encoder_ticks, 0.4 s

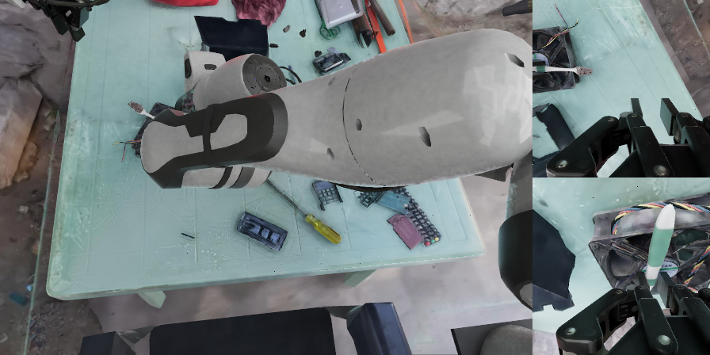R joints 56 45 -2 -98 54 180 -53, 513 112 53, 36 47 -81, -80 60 0, 19. L joints 17 30 -42 -96 22 117 0, 625 261 200, 0 0 -100, 55 84 0, 28. Camera 80 14 704, 42 -11 -90, -12 -99 7
2687,2565,2025,930,2668,4099,1440,19,2237,2391,1567,951,2303,3383,2043,28

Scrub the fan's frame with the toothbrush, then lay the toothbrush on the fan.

2712,2520,1994,895,2660,4078,1460,29,2236,2391,1567,951,2303,3383,2041,28
